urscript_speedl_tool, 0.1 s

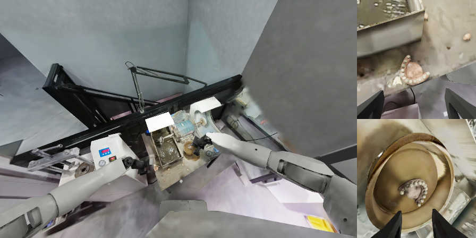R 132 830 383, -42 89 16, -83 -45 34, 32. L -211 870 217, 57 82 7, 12 0 -99, 68. Base. Camera 935, 0 78 63, 100 -1 0

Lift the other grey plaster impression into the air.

speedl(in_tool([0.002, -0.003, -0.084, -0.22, 0.12, 0.05]), a=5) # right
rq_move(141) # right
speedl(in_tool([0.000, 0.000, 0.000, 0.00, 0.00, 0.00]), a=5) # left
rq_move(62) # left
set_base([0.000, 0.000, 0.00])
